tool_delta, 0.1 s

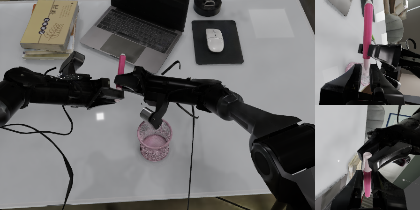R -78 603 430, -93 21 29, -26 -96 -13, 13. L -94 607 392, 79 55 27, 60 -78 -16, 13. Camera 773, 1 85 52, 100 -1 0

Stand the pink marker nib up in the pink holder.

R485499504501500501487 L475499496499499499487
